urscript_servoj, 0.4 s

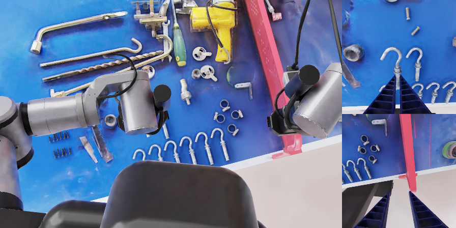R joints -49 -78 52 -123 -78 82 -43, 270 -276 174, 0 0 -100, 17 -98 0, 39. L joints -50 33 -65 -101 51 87 -2, 268 65 49, 0 0 -100, 30 -95 0, 9. Camera 134 -13 1162, 15 1 -99, 8 -100 0
servoj([-0.8554, -1.3602, 0.9045, -2.1515, -1.3612, 1.4387, -0.7476]) # right
rq_move(159) # right
servoj([-0.8722, 0.5746, -1.1302, -1.7697, 0.8892, 1.5178, -0.0354]) # left
rq_move(233) # left

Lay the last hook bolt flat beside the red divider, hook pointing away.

rq_move(157) # right
servoj([-0.8417, 0.5444, -1.1532, -1.7456, 0.8452, 1.4926, -0.0749]) # left
rq_move(255) # left
